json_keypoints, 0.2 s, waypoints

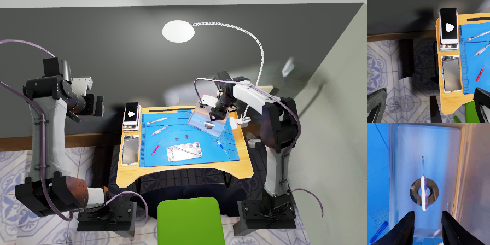R 404 -128 81, 10 23 -97, 93 -37 1, 28. L 279 351 292, 45 -2 -89, 0 -100 2, 90. Camera -179 45 891, 56 -3 -83, -2 -100 3
{"right": {"points": [392.2, -155.5, 196.7, 381.7, -118.9, 80.4, 426.0, -136.4, 80.7]}, "left": {"points": [225.1, 353.1, 399.3, 278.9, 295.8, 293.3, 279.2, 405.4, 290.9]}}

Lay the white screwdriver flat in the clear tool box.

{"right": {"points": [393.1, -151.1, 183.2, 380.6, -116.5, 66.7, 424.5, -132.0, 66.7]}}
